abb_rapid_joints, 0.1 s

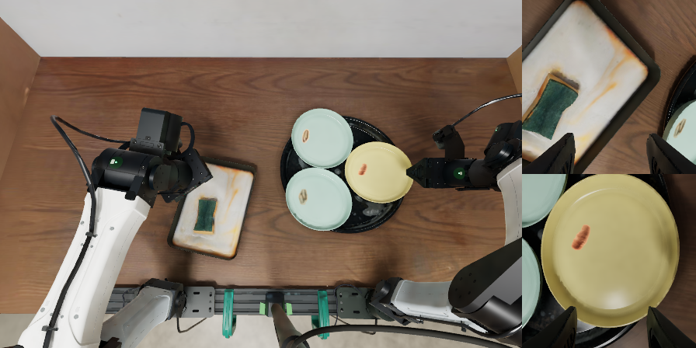R joints -31 93 69 -58 -27 -35, 305 -349 131, 34 31 -89, 13 -95 -28, 44. L joints -11 74 69 -66 9 -43, 267 176 198, 29 -20 -94, 48 -82 32, 45. Camera 65 35 786, 34 0 -94, 1 -100 0
T_ROB_R: MoveAbsJ [-31.3,92.6,68.7,-58.4,-27.0,-34.9], vmax, fine, tool0;
T_ROB_R: g_MoveTo 44.1;
T_ROB_L: MoveAbsJ [-11.3,73.5,68.7,-65.8,8.7,-43.3], vmax, fine, tool0;
T_ROB_L: g_MoveTo 44.8;

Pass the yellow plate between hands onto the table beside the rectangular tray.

T_ROB_R: MoveAbsJ [-31.6,102.7,79.7,-64.0,-21.7,-33.4], vmax, fine, tool0;
T_ROB_R: g_MoveTo 43.9;
T_ROB_L: MoveAbsJ [-9.5,78.6,73.5,-68.6,14.8,-45.0], vmax, fine, tool0;
T_ROB_L: g_MoveTo 43.9;
